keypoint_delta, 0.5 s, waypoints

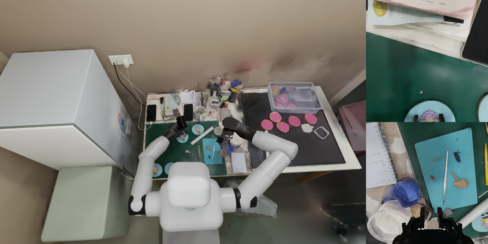R 244 1234 501, -1 100 1, -97 -1 23, 21. L -44 1340 619, -5 99 14, 94 -1 35, 37. Camera 1364, -2 88 48, 100 2 0

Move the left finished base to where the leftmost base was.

R499500501506499498497500499 L500502500490501495512501504
